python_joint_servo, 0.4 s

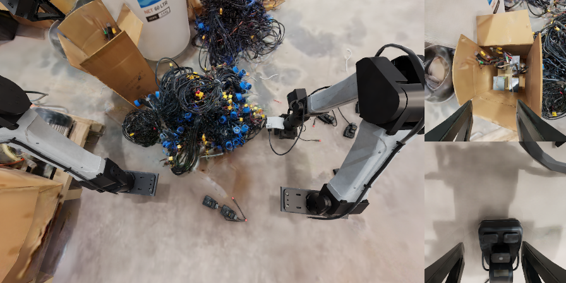R joints 7 134 55 -14 0 -82, 297 -286 27, -4 0 -100, 100 -1 -4, 62. L joints 25 116 133 -80 18 65, 435 472 465, 52 -10 -85, -61 -74 -29, 49. Camera 49 -2 738, 23 7 -97, 10 -99 -4
right.servo_j([0.129, 2.335, 0.961, -0.241, 0.000, -1.428])
right.gripper.move(0.062)
left.servo_j([0.440, 2.018, 2.322, -1.405, 0.322, 1.130])
left.gripper.move(0.049)

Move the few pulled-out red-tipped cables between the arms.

right.servo_j([0.144, 2.369, 0.956, -0.176, 0.007, -1.421])
right.gripper.move(0.063)
left.gripper.move(0.050)
